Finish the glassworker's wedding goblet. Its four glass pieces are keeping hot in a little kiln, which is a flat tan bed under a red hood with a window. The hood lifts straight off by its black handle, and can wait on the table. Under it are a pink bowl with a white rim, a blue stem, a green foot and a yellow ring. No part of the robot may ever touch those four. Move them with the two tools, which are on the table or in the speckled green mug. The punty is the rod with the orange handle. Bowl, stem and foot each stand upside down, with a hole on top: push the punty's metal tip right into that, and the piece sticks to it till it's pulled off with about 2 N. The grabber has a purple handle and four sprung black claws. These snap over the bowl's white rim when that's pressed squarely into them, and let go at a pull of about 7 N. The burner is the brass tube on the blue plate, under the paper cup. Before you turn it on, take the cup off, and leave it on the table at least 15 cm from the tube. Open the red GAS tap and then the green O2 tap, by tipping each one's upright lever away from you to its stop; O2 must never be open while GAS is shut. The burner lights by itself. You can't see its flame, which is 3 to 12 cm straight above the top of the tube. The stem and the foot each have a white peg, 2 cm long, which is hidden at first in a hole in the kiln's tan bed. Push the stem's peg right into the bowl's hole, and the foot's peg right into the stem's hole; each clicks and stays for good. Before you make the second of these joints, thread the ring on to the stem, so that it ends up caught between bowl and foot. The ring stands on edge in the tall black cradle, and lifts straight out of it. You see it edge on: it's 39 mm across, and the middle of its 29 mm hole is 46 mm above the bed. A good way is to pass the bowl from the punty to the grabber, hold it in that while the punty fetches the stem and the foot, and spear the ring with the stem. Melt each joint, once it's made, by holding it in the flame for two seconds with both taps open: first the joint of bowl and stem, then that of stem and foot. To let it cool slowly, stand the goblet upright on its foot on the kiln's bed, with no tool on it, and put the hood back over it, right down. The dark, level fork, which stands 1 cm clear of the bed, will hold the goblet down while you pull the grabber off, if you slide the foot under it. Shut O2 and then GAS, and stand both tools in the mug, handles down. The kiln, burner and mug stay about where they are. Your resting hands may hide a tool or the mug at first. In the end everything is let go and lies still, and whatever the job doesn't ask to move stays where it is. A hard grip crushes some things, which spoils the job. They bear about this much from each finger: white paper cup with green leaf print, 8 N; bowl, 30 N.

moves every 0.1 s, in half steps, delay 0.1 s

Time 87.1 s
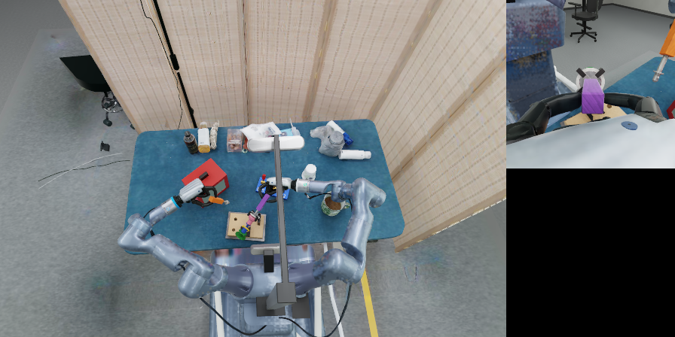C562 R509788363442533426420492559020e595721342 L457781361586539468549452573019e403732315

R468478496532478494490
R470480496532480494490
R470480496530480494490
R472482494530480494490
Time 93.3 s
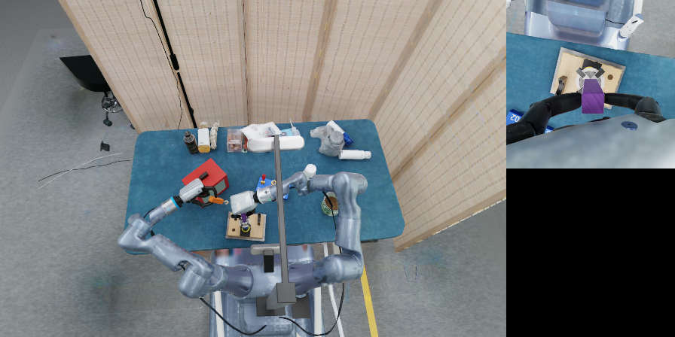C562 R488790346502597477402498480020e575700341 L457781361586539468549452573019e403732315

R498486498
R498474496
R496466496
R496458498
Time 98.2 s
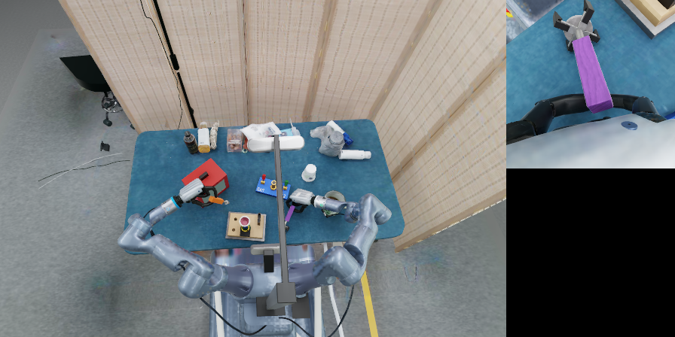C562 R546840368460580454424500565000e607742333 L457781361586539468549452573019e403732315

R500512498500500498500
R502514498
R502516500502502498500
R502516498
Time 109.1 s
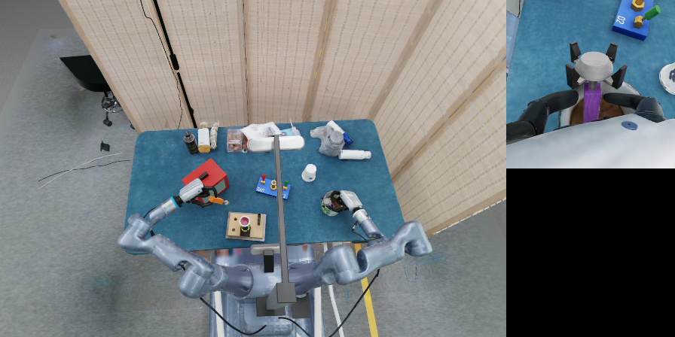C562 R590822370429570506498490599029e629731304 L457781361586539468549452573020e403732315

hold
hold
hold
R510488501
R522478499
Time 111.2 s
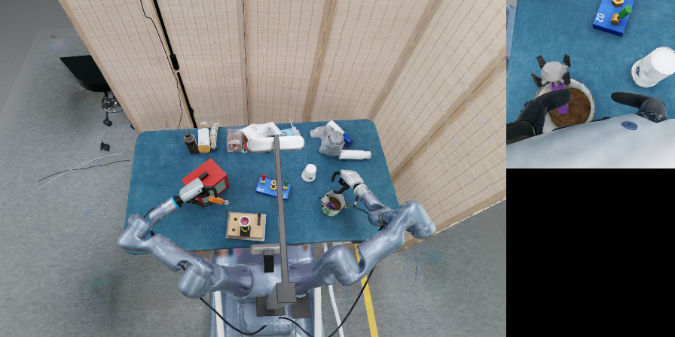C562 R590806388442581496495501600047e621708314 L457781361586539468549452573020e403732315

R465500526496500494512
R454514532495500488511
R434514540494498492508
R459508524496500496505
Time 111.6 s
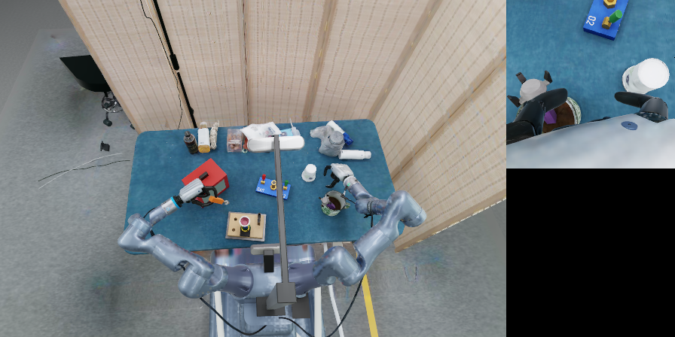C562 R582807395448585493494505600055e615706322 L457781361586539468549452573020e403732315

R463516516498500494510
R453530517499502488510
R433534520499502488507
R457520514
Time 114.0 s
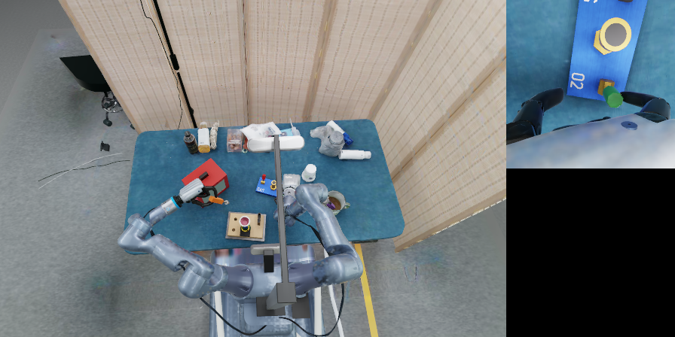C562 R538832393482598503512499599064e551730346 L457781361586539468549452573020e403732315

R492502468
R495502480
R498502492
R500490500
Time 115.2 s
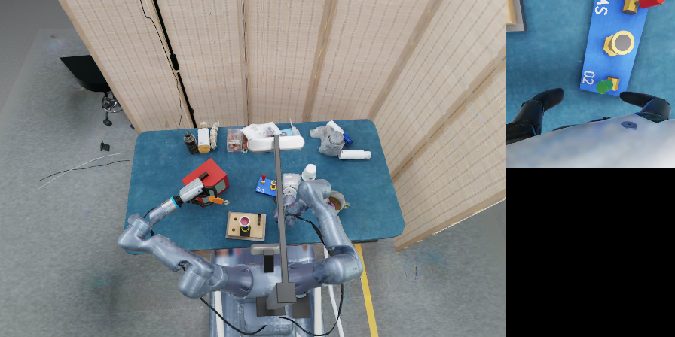C562 R537823390482598502511500599066e554721346 L457781361586539468549452573020e403731315

R502498502
hold
R528486510498484498500 L504502506509502513490
R553474517496468498500 L507502512521504525490
R549480517498480498500 L508498508513504519490
R545482512498478498500 L508498506513502517490
R551476511496466500500 L509502511519504525490
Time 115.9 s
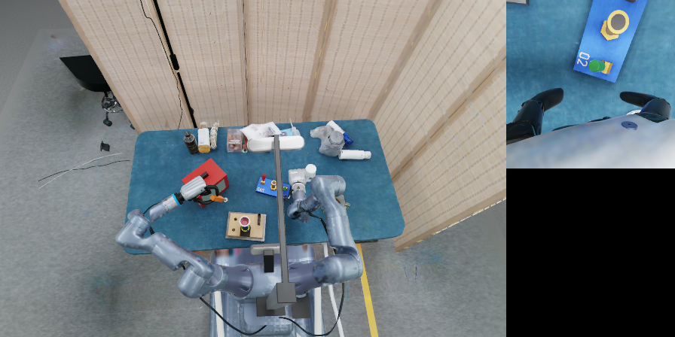C562 R544818393483599498495501600066e564714346 L458781363580553472556451566020e403726316

R549480513498480498500 L508498506511504517490
R547482511498478498500 L508500508513504517490
R550476509498464500500 L510506509521504525490
R551482511500480498500 L508500506513504517490
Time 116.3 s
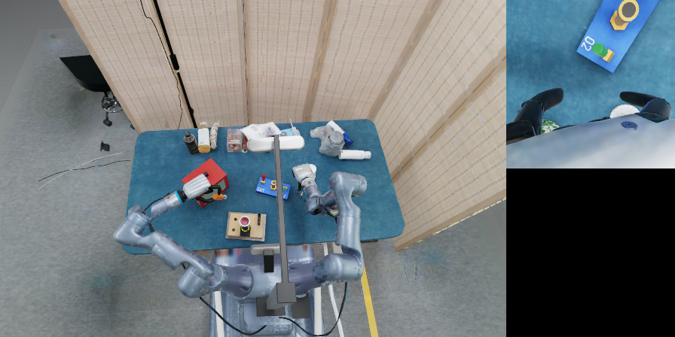C562 R552813395484599494474502597066e579707344 L459782365570568478565452559020e404719317

R548482509500480496496 L508500506513504517490
R546474508498466498500 L512504509523506523490
R569464516500462498500 L516500509525510525490
R566466510500462498500 L514502509523510527490
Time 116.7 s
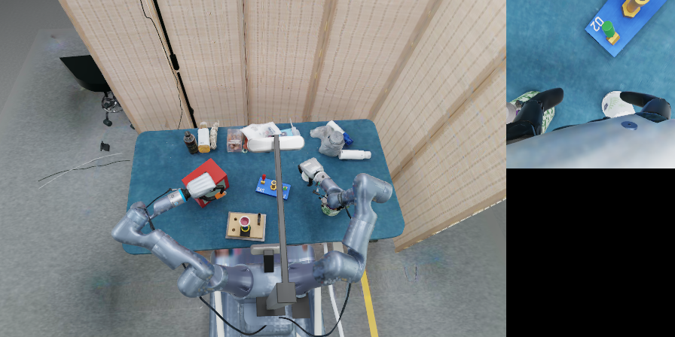C562 R561807398485598491455502589066e595703337 L461782366558580486574455550020e406713317

R552484501500476494500 L508502506513506517490
R548478501498482500500 L508502504513506513490
R532482498496490504500 L504502504509504511490
R552474501496486502500 L508500502511504513490
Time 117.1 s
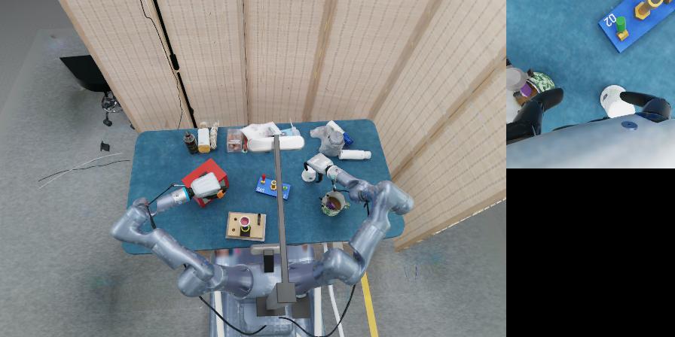C562 R569802399483598487442501582066e606702329 L463783368547588494582460541020e408708317

R538474496491488510500 L506502504513504513490
R542470494491494512495 L510502505517508517490
R527466487483504523495 L512504509523512523490
R527466485481508525500 L514504507525514523490
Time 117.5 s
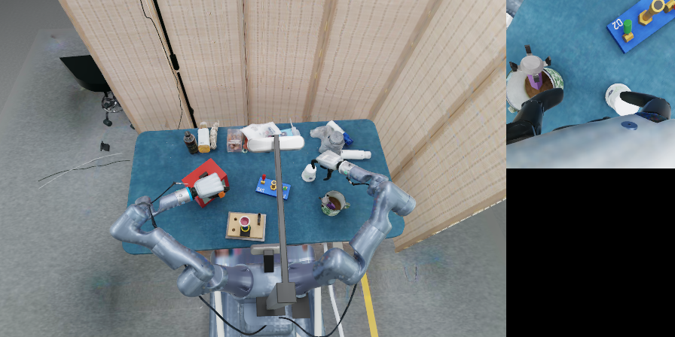C562 R575795398472593478440501580065e607701328 L464783369536593503588465533020e409704316

R521468481481508525500 L514504509525512523490
R511474473481510527500 L512504509525514523490
R510478468481512525500 L512502509525514523490
R500478464479512527495 L512502509525514523490
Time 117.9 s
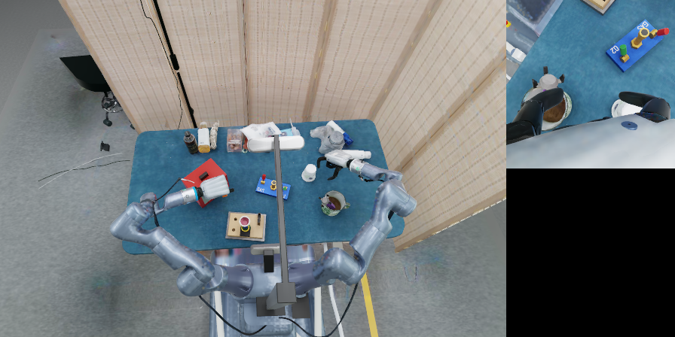C562 R578788394451582469447501585064e608702327 L466784371520596519595476518020e411700316

R498476464479514527495 L513500511527516523490
R490482461479512527500 L511500513527518523490
R484484461478512529500 L511500511525518521490
R476488459478514529500 L511500511525518521490
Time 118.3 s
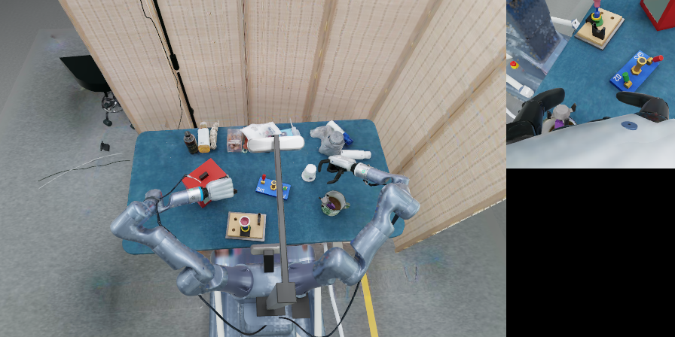C562 R576783387433564462454504589059e610702325 L469784373508593536600491503020e413697316

R472492458476514529500 L511500511525518521490
R466494460476512529500 L509500513527518521490
R464498460479512527500 L509500513527518519490
R456502462476514529495 L511500511525518519490
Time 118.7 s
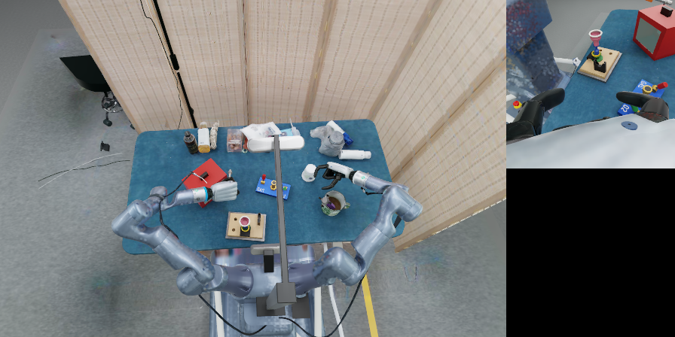C562 R569781379418542461461510592059e611702324 L471784376500585553599507490020e414695316

R452504467476514531495 L511500511525520519490
R447508471476512529500 L511500511525522519490
R443512471474512529500 L509502511525520519490
R439516477476512531500 L509502513527520519490
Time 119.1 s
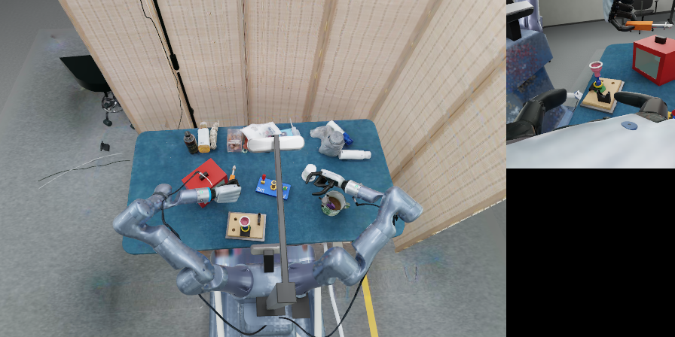C562 R558781372409517463466517593054e613705324 L473784379497573568595524478020e415695317

R437520481476512531500 L512504509525522517490
R435522488476512529500 L512504507525522517490
R430522492476512529500 L510506507525520517490
R456516496485508519500 L508506502514512509490
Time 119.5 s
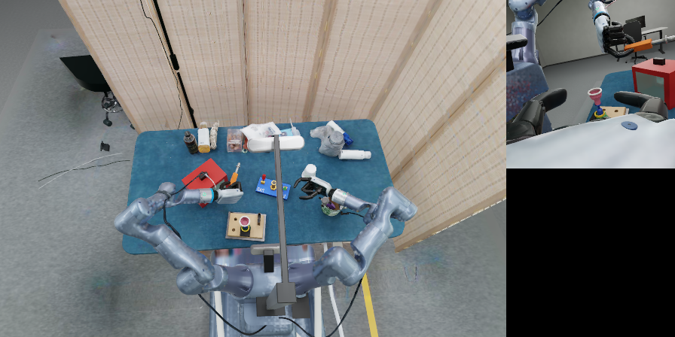C562 R544784370405492470469525592054e613714327 L474784381500558582587541471020e416695318

R456518500485508517500 L508506500514512509490
R444522507483510521500 L508506504521516511490
R446520501485506519500 L506508502515514511490
R450522507487508519500 L506510500514512509490
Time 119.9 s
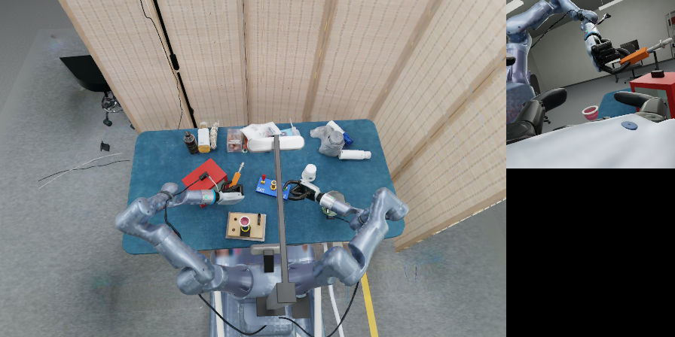C562 R534787370406475477470530591054e612724331 L476785381505547588580551468020e416696318

R443526515485510521500 L508506502517516511490
R439526511485508521500 L506510500515514511490
R441524515487508519500 L506508500518514509490
R437526519487508519500 L506510500516514509490
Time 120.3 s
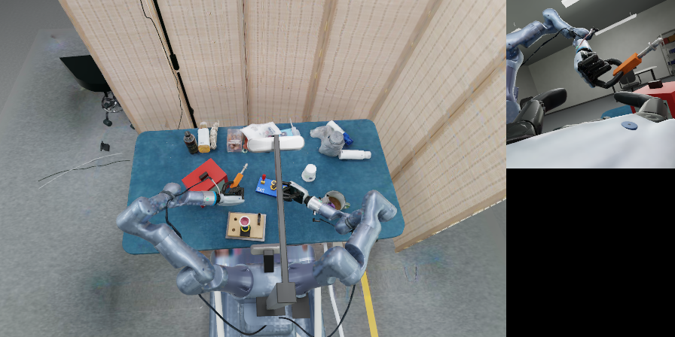C562 R523791373409460486471534590054e608736334 L478786382512537592573560467020e416697319

R433526518487506521500 L506512498515514511490
R455516510491504514500 L504506500512508507490
R455518512491504512500 L504508498510508505490
R447522521489506515500 L508510498514512507490
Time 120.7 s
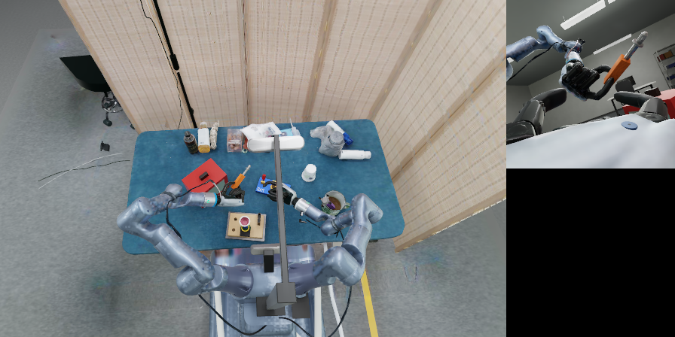C562 R511795378415448495472537588054e600749335 L479788381519527594566568468020e415700320

R437526517489506517500 L506512500516512509490
R455518512493504512500 L502510500510508507490
R463504510496502508500 L504510498510508507490
R467494512496502506500 L506508498512510507490
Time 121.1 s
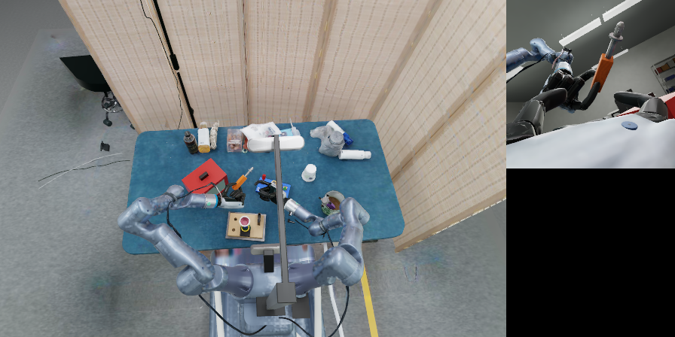C562 R502798381420440500471539587054e593757336 L480790382525519595560574470020e414702321

R470492508496502506500 L504508498510508505490
R476494507 L504506498508508504490
R480496505498500504500 L500506500506506504490
R484498503 L500504500506504504490
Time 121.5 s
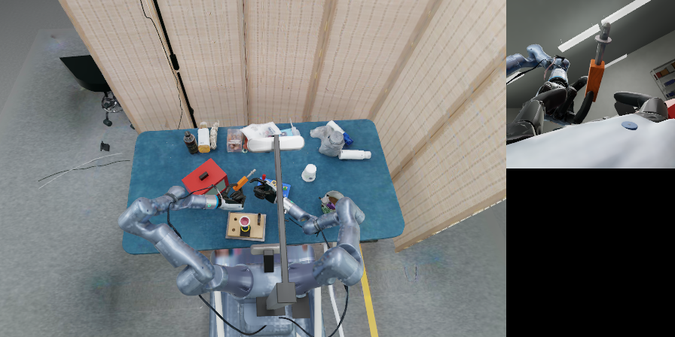C562 R497796383422438502471540587054e590758336 L481791381529515594556577471020e414703321

R488500501 L502504500506504502490
R492500502 L506508498510508505490
L506512498516512509490
R498504498 L506514498518514509490
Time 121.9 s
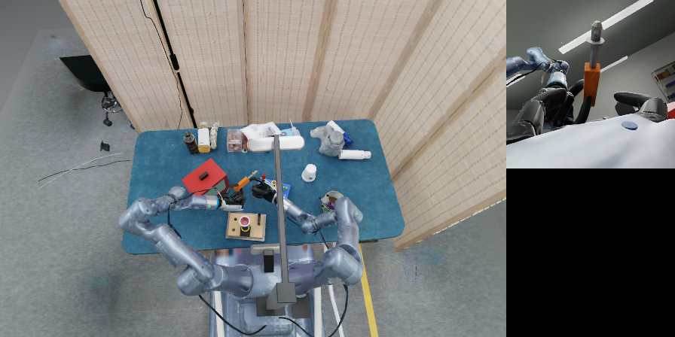C562 R495796383422437502470540587054e589758337 L482791381534509594552581473020e413704321

R498504498 L504510498510510505490
R498504498 L500504500
hold
hold
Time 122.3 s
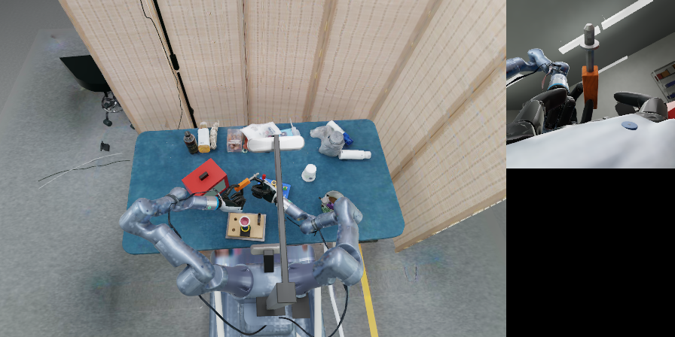C562 R495796383422437502470540587054e589758337 L483793381539505592548584476020e413706322

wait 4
R490480503
R479462509
R479456513502502502500
R485466513
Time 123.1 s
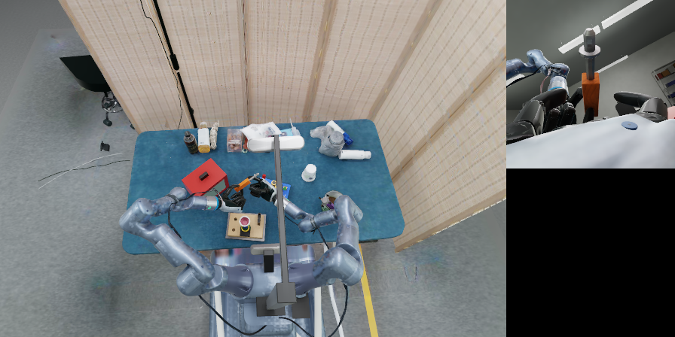C562 R492792384422438502470540587054e589756338 L483793381539505592548584475020e413706322

R492480508500502500460
R498490504500500500460
R500498502500500500476
R500498502500500500486
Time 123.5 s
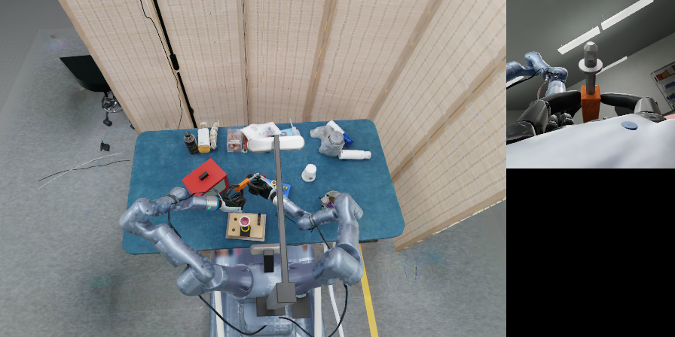C562 R491789385422437503471540587019e588754339 L483793381539505592548584475020e413706322

R500498502500500500486
R500498502500500500486
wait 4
L500500500500500500528
L500500500500500500528
L500500500500500500515
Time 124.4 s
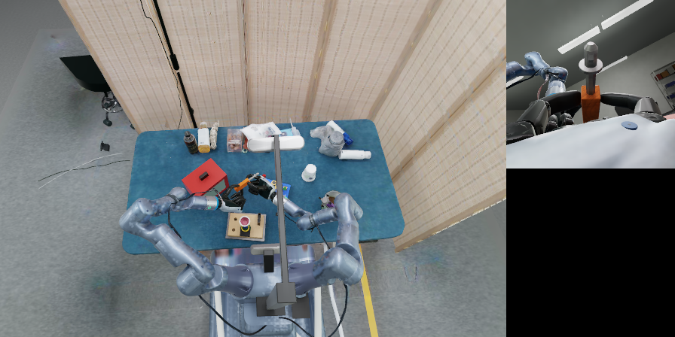C562 R491789385422438502471540587019e588754339 L483793381539505592548584476027e413706322

L500500500500500500505
hold
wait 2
L489506487
L477508479
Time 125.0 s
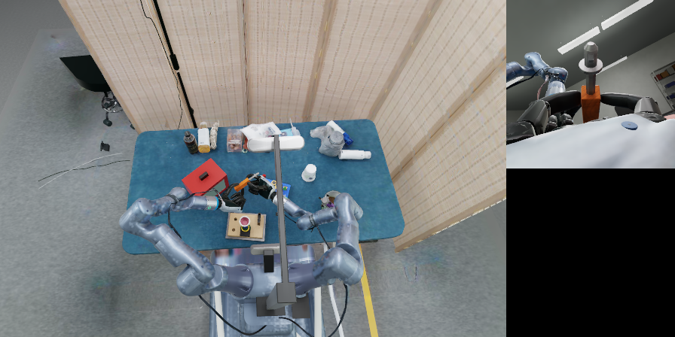C562 R491789385422438503471540587019e588754339 L482793380539504592548584476034e412706321

L475508477
L487504487
L491504489
L489504487
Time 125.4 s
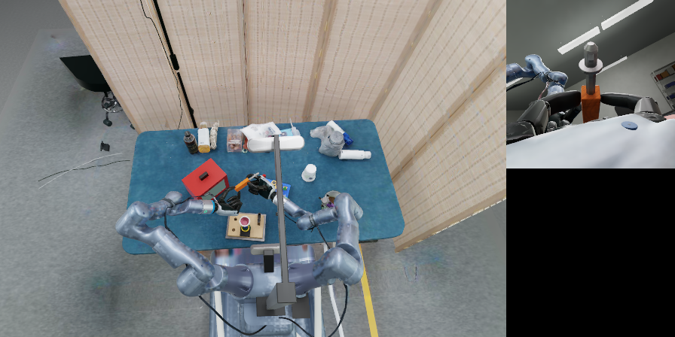C562 R491789385422438503471540587019e588754339 L478794377539505592548584476034e410707319

L489504487
L491504487
L491504489
L489504489
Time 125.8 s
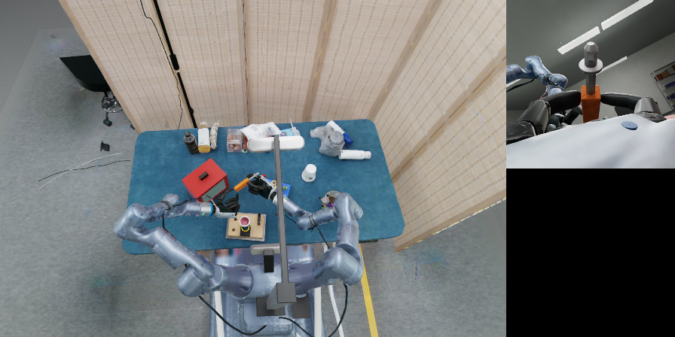C562 R491789385422438503471540587019e588754339 L476795375539504592548584476034e408707317

L491502489
L494502494
hold
hold
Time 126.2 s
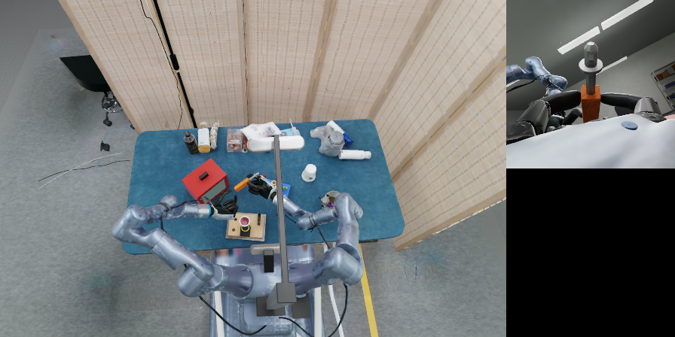C562 R491789385422438503471540587019e589754339 L475796374539505592548584476034e408707317

hold
R529502490500502494490 L498500508492494496505
R557504481503502488490 L495502518485488489505
R577508484501504486490 L497502526485488485505
R553504491501504490490 L499502516491492489500
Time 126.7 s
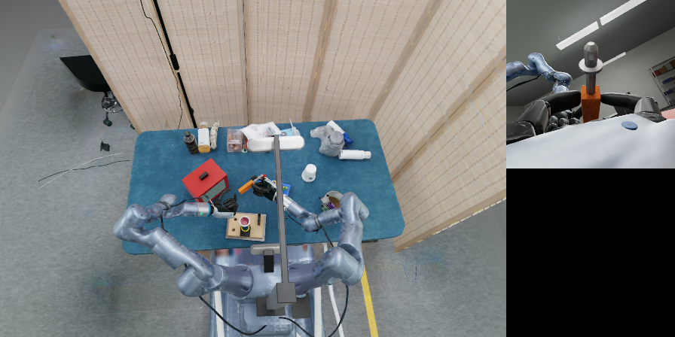C562 R497789382419442502473540587019e594751338 L474796376534510594553580473036e408708318

R551504491501502490490 L499502516490492491506
R565506487503502486490 L499502520485488487506
R579510488503504482490 L499502524485488485500
R552506493501504488490 L501500514490494491500
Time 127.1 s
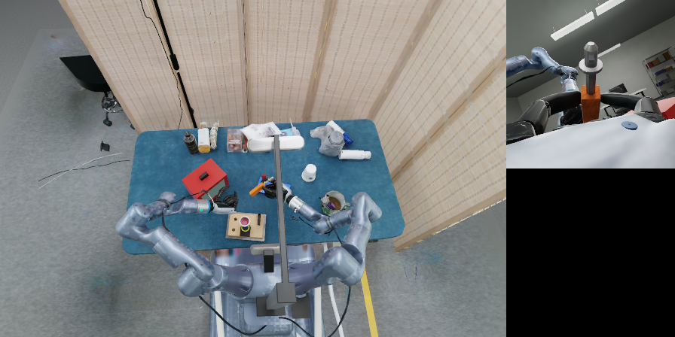C562 R509790379414449503478541588019e602745336 L473797379528516595562573470039e409710320

R550506497503504488490 L499502514488492491506
R564508497503502486490 L499502518485488487506
R578512502503504482490 L501502522485486487500
R552510501503502488490 L503500514490492491500
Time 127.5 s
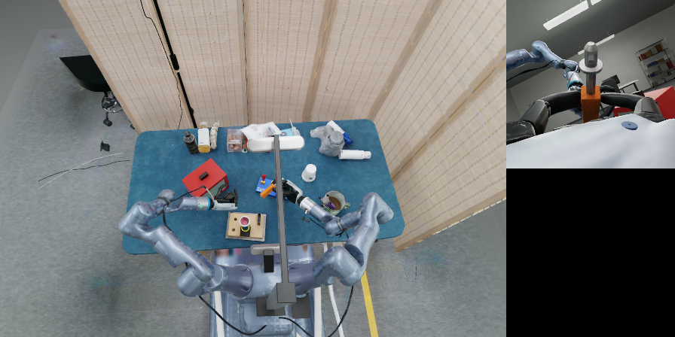C562 R521791379410457504484541590019e609739333 L472798383522524595569564468041e410713321

R550508503503502488490 L503500512490492491506
R564508507505504484490 L501504514487488487506
R577508514505506482490 L503502516485486485505
R552506509503504488490 L501502512490490491500
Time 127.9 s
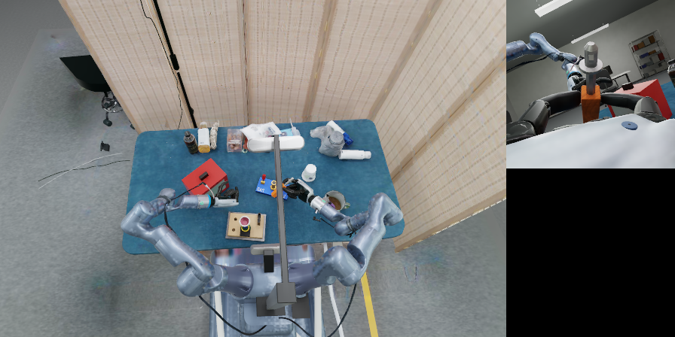C562 R532792380406465504489540591019e613733329 L472798385517531594577556468044e410715323

R551506511503504488490 L503502510490492491506
R563508513503504484490 L505504512485488487506
R577508520505506480490 L507502514485486485500
R551506513503504488490 L505500510490490491500
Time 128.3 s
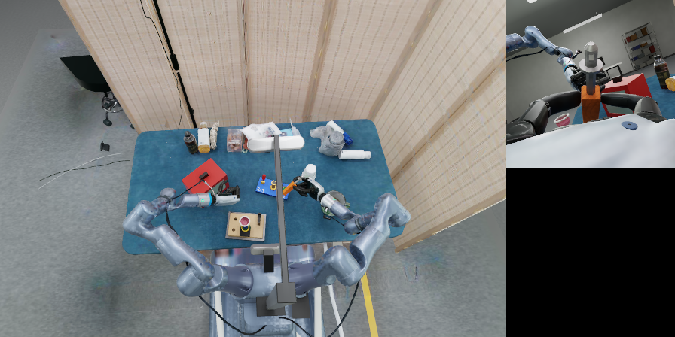C562 R544792382404474506496538592019e616727327 L473799387512539591583546469046e411717324

R549506513503506488490 L508500508490490491506
R563506515503506484490 L510502509487488489505
R579504520505508482490 L512502509485486487500
R551504513503506488490 L508502506490490491500
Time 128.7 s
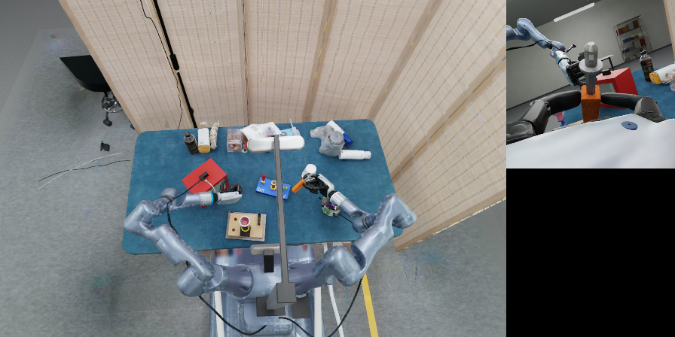C562 R555793386402483509503536593019e618723324 L474800389507546588589538473048e411718324

R550506509503506488490 L510502507490490491506
R563506513503508484490 L510506507487486489506
R579506516503510482490 L512504509485484487505
R553504511503506488490 L506504504488490491500
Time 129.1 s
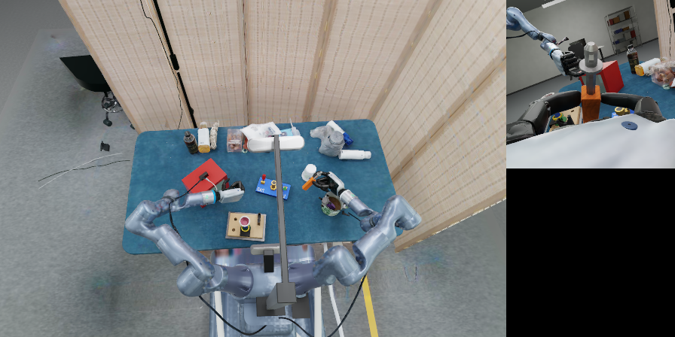C562 R567793388401492514510533594019e619719322 L476801390504553585593529478050e411719325

R554508505501506486490 L508504504490490491506
R564510501501508484490 L512506507487486489505
R580512504503510482490 L514506507483482487500
R556508503501508488490 L508504504490488491500
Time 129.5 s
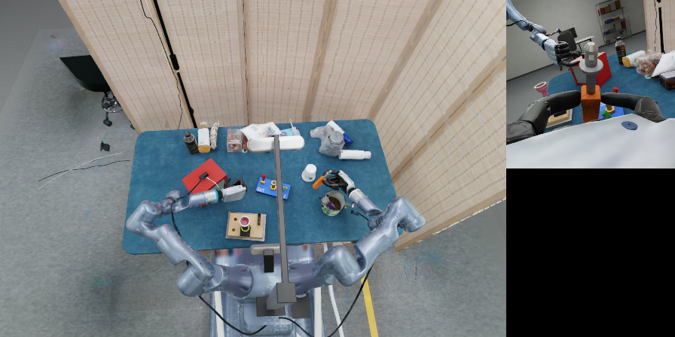C562 R578795390402501518518530594019e620717320 L478802391500561580597520484053e411721325

R552512493499508488490 L508504504490488491506
R561520485499510484490 L510508507485486489506
R575524480497512482490 L516506507483484487505
R551514487499508490490 L512504505490490491500
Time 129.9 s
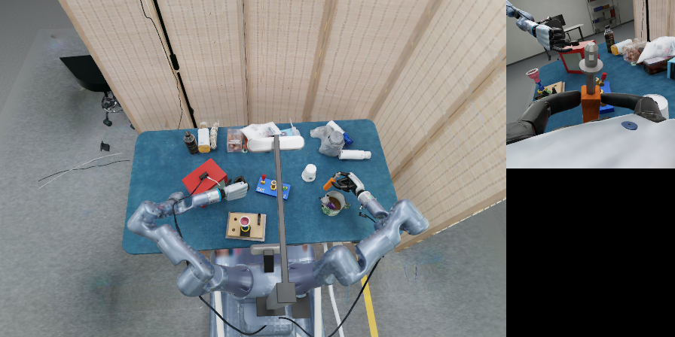C562 R589797388403511523526528593019e622716317 L479803392498568573599512492055e411722325

R545518480497508490490 L512504505490488491506
R550526469497510486490 L510508505486484491506
R560532459495512484490 L514508505483484489500
R544520472494508492490 L510508505488490491500
